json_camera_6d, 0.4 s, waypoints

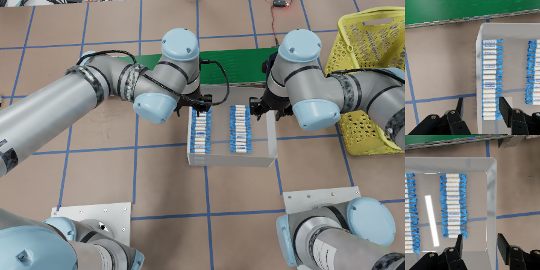R 198 -54 825, 0 39 92, 100 4 -2, 55. L -43 -67 840, 0 39 92, 100 4 -2, 57. Camera 897, -1 -39 -92
{"right": {"position": [0.198, -0.054, 0.825], "rotation": [0.039, -0.920, 0.389, 0.999, 0.036, -0.016], "gripper": 0.055}, "left": {"position": [-0.043, -0.067, 0.840], "rotation": [0.040, -0.920, 0.389, 0.999, 0.037, -0.016], "gripper": 0.057}}

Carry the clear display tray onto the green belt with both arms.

{"right": {"position": [0.225, -0.052, 0.844], "rotation": [0.039, -0.920, 0.390, 0.999, 0.035, -0.016], "gripper": 0.032}, "left": {"position": [-0.043, -0.061, 0.854], "rotation": [0.040, -0.921, 0.388, 0.999, 0.035, -0.022], "gripper": 0.032}}
